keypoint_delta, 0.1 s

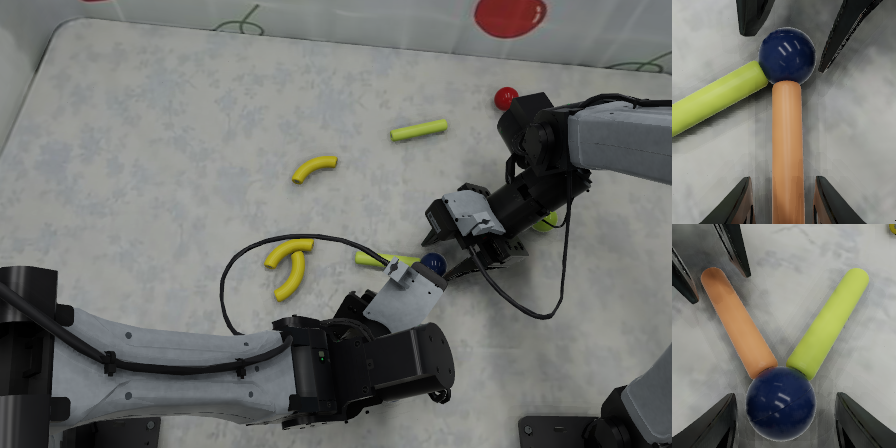R 131 645 241, -67 68 -30, -40 1 92, 49. L 71 643 170, 39 72 57, 81 3 -58, 31. Camera 678, 0 91 41, 100 1 0

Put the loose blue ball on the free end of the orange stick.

R508473504506501495500501502 L497481494507498496500499502
